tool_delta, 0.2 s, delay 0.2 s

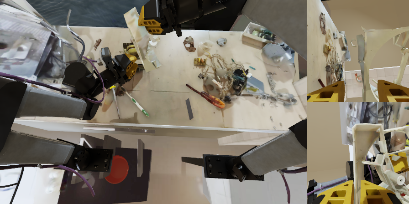R -26 231 311, -92 39 3, 38 91 15, 3. L -70 378 305, 79 -2 61, 2 -100 -6, 32. Camera 540, 0 93 38, 100 0 0

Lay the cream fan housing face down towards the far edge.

R506529502484496485497 L483486469530501502501
